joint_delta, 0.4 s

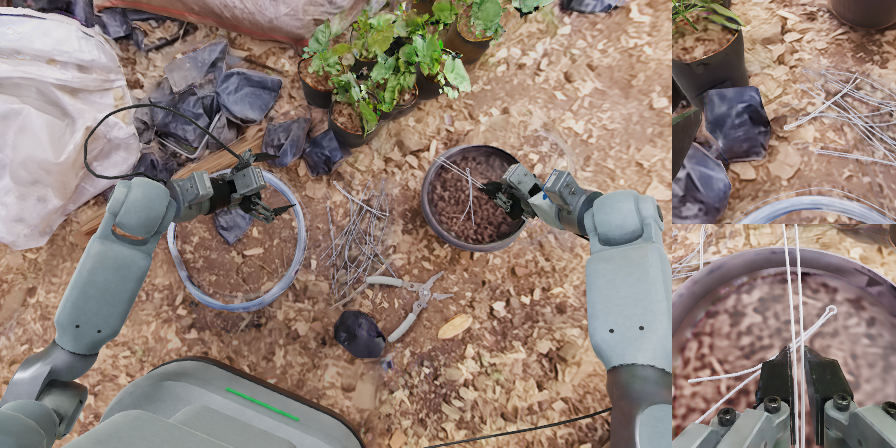R joints 12 48 -77 47 49 3 -57, 608 -260 232, 15 55 -82, 97 -25 1, 8. L joints 69 -72 -31 -105 15 31 56, 471 116 254, 53 -58 -62, -76 -65 -4, 101. Camera 320 -53 1190, 11 5 -99, 37 -93 0

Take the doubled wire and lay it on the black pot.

R480519501461504522497492 L512483482503489496486501
